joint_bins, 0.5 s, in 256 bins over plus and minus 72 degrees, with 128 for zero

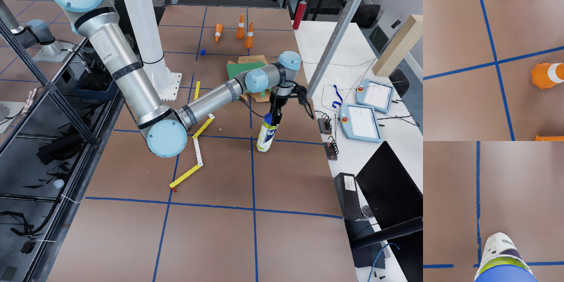R joints 70 -59 91 -100 129 30, 656 -459 241, 3 0 -100, -1 -100 0, 74. L joints -91 -84 -101 -94 -134 6, 476 810 246, 11 3 -99, -22 -97 -5, 87. Camera 421 -1128 995, -4 57 -82, 100 7 0

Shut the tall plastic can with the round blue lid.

126 126 127 134 126 132 98 128 128 128 128 128 128 254
